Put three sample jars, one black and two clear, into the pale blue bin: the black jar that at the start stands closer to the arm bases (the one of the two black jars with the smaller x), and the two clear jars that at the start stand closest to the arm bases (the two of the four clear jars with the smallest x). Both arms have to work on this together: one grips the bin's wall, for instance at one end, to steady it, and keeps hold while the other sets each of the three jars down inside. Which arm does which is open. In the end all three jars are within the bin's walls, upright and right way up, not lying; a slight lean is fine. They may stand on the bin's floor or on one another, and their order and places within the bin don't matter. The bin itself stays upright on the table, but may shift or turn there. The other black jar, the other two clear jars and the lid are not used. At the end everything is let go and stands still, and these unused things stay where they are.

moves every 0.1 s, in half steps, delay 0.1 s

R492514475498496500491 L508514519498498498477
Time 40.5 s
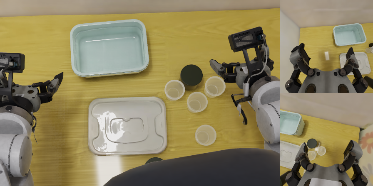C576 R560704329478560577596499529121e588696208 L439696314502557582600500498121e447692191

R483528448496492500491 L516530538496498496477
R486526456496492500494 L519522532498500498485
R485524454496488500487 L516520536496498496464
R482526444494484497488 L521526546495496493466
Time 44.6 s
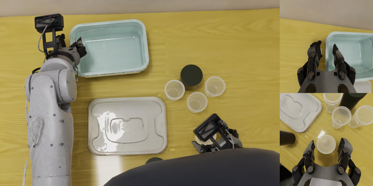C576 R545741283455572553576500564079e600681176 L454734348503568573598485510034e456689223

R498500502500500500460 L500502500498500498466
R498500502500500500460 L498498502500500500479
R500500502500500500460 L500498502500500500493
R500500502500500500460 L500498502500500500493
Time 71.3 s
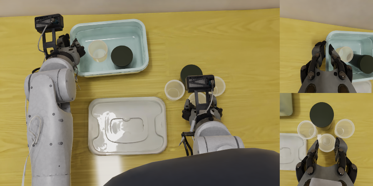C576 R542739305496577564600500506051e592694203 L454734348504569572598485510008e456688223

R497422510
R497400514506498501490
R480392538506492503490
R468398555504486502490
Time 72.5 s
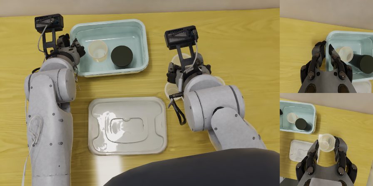C576 R527709325486577562597500523051e580695231 L454734348504569572598485510008e456688223

R464484539502500502490
R453492545502504500490
R444488555
R460488538
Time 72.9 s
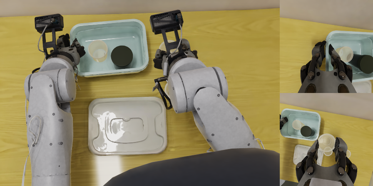C576 R517708334486577562597500522051e572692240 L454734348504569572598485510008e456688223

R462494536502506502490
R451502543502512500490e437482524
R439502548502512500490e427474529
R455498532502508502490
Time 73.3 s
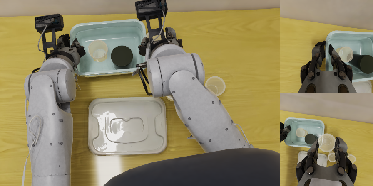C576 R510709341490577563599500517051e563689245 L454734348504569572598485510008e456688223

R461504532502508502490
R452514537502512500490
R442520540500512500490
R459508528502506500490
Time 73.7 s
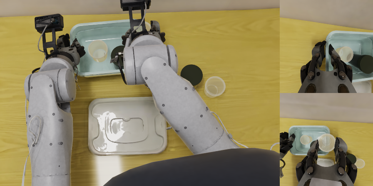C576 R501712348494577564600500509051e554685249 L454734348504569572598485510008e456688223

R468514521502504500490
R472524521502506500490e482478520
R470528517e482476522
R478516520502502498490
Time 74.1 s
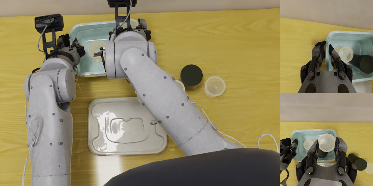C576 R494718352497577564600500505051e547680252 L454734348504569572598485510008e456688223

R487504511
R491506507
R493510507
R493514505
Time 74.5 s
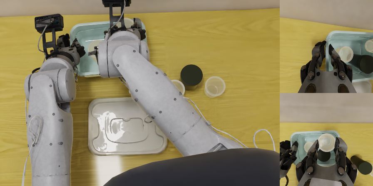C576 R491721353497577564600500505051e545677254 L454734348504569572598485510008e456688223

R495510508
R495506508e505492513
R497504506e507494513
R503504508
